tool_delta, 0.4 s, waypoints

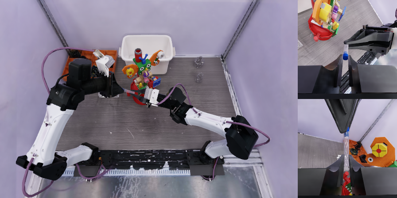R -72 655 406, -96 -17 21, 27 -49 83, 10. L -122 607 395, 69 50 53, 72 -37 -59, 11. Camera 968, 0 87 49, 100 0 0

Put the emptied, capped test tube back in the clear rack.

R502500500501501500526 L500499500500499499489
